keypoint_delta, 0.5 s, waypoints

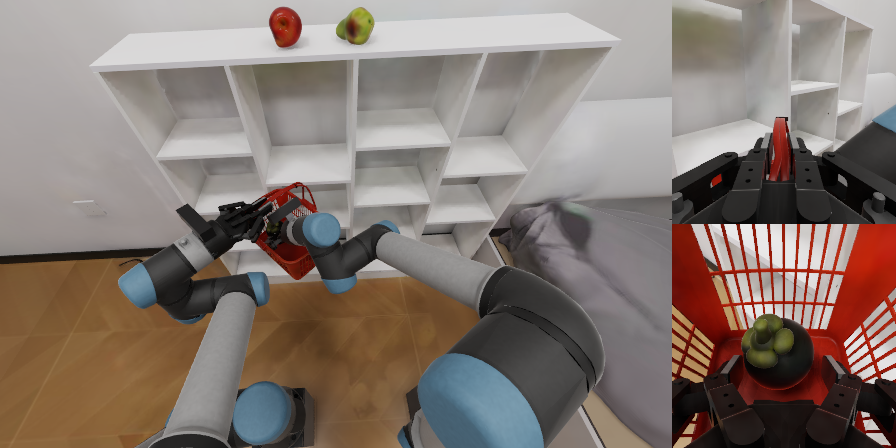R -188 662 501, -52 69 50, 70 0 72, 70. L -185 468 431, 67 4 74, 74 0 -67, 14. Camera 1252, -2 78 63, 100 3 0

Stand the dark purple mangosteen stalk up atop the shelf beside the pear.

R493500506499493508497501496 L500500500490500510511500490
